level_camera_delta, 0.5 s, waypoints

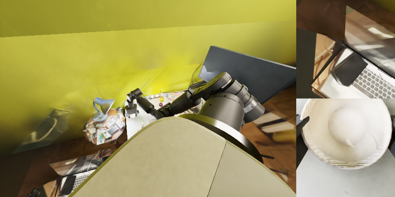R -153 846 576, -6 98 20, 94 0 33, 57. L -674 778 -7, -56 68 48, 66 0 75, 78. Base. Head -49 46. Camera 876, 0 72 70, 100 0 0

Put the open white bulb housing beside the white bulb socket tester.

R508464496499501502520 L500500500500500500500 B500500501
